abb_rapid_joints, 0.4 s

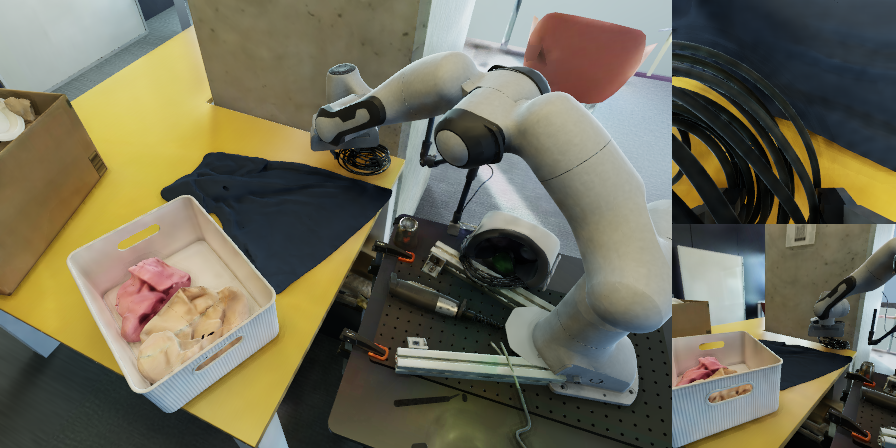R joints -23 58 -11 -72 8 130 -104, 637 -391 48, -3 -5 -100, 90 43 -5, 38. Camera 312 503 841, 24 -60 -76, -93 -37 0
MoveAbsJ [-23.5,58.4,-10.5,-72.2,7.5,129.7,-104.4], vmax, fine, tool0;
g_MoveTo 38.4;

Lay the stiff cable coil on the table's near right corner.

MoveAbsJ [-23.4,62.4,-11.1,-68.1,6.9,130.0,-103.1], vmax, fine, tool0;
g_MoveTo 28.7;
